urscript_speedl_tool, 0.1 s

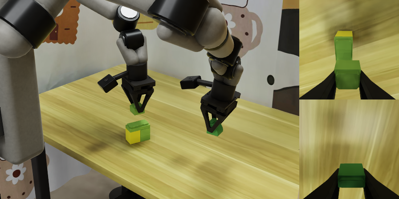R 164 572 1068, -15 98 10, 54 -1 84, 31. L -33 582 1200, 2 100 1, -46 0 89, 30. Camera 685, 0 42 91, 100 0 0

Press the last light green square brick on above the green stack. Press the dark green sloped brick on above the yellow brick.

speedl(in_tool([0.006, 0.006, 0.001, 0.00, 0.00, 0.00]), a=5) # right
rq_move(255) # right
speedl(in_tool([-0.004, -0.004, 0.025, 0.00, 0.00, 0.00]), a=5) # left
rq_move(255) # left
